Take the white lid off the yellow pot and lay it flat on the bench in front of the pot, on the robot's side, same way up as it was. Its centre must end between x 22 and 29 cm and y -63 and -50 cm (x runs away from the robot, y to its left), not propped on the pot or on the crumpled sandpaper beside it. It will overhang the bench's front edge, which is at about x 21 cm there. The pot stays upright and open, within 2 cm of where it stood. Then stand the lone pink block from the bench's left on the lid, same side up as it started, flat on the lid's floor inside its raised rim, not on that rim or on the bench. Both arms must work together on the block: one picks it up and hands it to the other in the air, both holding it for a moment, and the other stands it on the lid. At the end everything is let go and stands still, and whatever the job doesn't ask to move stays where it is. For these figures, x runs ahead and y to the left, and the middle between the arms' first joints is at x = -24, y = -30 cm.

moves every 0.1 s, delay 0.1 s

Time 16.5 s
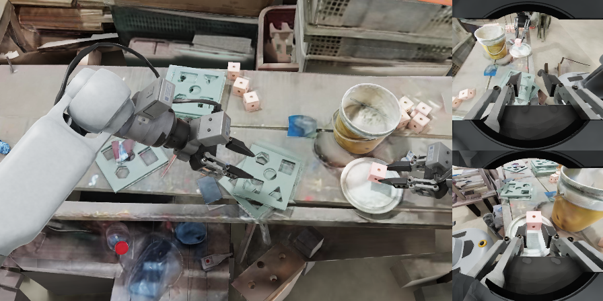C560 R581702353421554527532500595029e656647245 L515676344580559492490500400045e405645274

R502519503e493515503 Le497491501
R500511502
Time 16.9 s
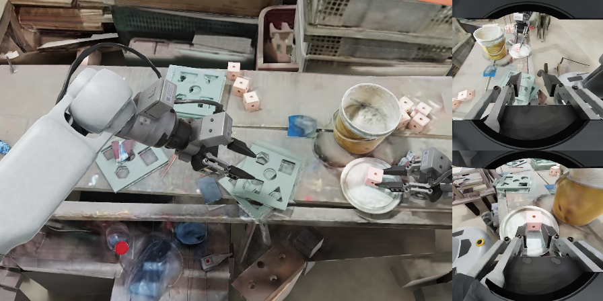C560 R582709354420554527533500595029e654652246 L515676344580559492490500401045e405643274

R501503500
R500502500
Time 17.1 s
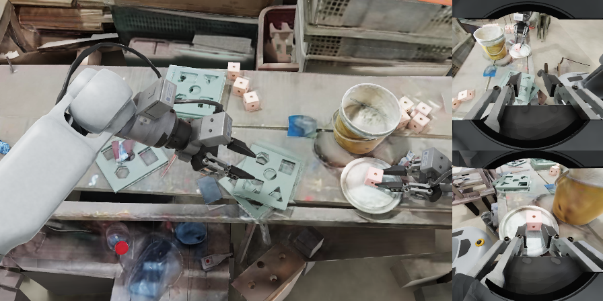C560 R582709355420554528533500595029e654652246 L515676343580559492490500401045e405643274

R500502500
hold
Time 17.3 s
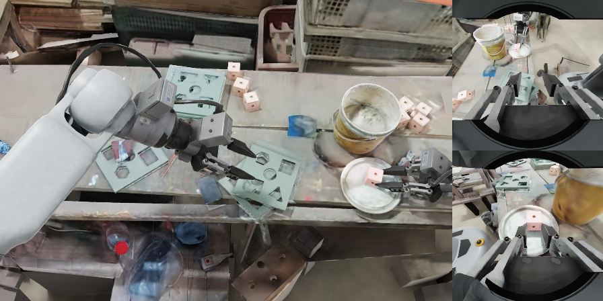C560 R582709355420554528533500594029e654652246 L515676343580559492490500401045e405643275

hold
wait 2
R500501499500500500522
